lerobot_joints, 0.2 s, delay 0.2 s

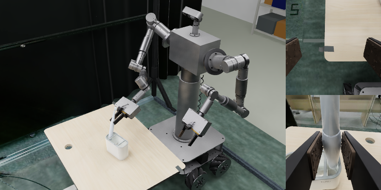R joints 149 -116 -111 -62 -30 56 58, 636 86 205, 92 17 -35, 17 -99 -3, 23. L joints 93 113 -87 -136 7 93 -11, 380 441 196, 60 0 -80, -1 -100 0, 78. Camera 1247 1298 1316, -46 -68 -56, -83 56 0
{"right_j1.pos": 148.6, "right_j2.pos": -116.2, "right_j3.pos": -111.2, "right_j4.pos": -61.8, "right_j5.pos": -30.3, "right_j6.pos": 56.4, "right_j7.pos": 57.6, "right_grip.pos": 29, "left_j1.pos": 92.5, "left_j2.pos": 113.0, "left_j3.pos": -87.2, "left_j4.pos": -136.2, "left_j5.pos": 7.2, "left_j6.pos": 92.9, "left_j7.pos": -10.6, "left_grip.pos": 100}

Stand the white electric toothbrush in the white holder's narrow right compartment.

{"right_j1.pos": 151.3, "right_j2.pos": -116.6, "right_j3.pos": -108.5, "right_j4.pos": -57.4, "right_j5.pos": -25.8, "right_j6.pos": 56.3, "right_j7.pos": 54.6, "right_grip.pos": 0, "left_j1.pos": 92.5, "left_j2.pos": 113.0, "left_j3.pos": -87.2, "left_j4.pos": -136.2, "left_j5.pos": 7.2, "left_j6.pos": 92.9, "left_j7.pos": -10.6, "left_grip.pos": 100}
